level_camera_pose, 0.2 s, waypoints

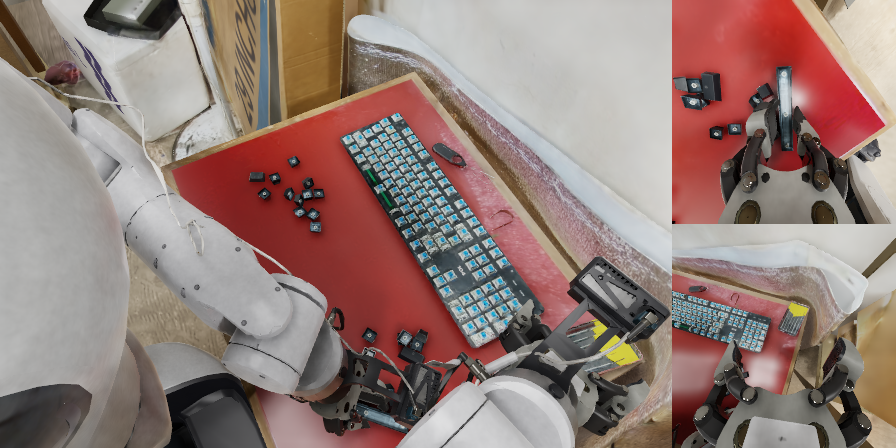R 255 515 152, 64 56 53, 65 -2 -76, 121. L 39 699 118, 40 91 -15, -35 0 -94, 17. Camera 713, 0 86 51, 100 0 0
R564629288564556553565498424121 L510675280540591485465500406017

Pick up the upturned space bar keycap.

L509675288540591488472500404000
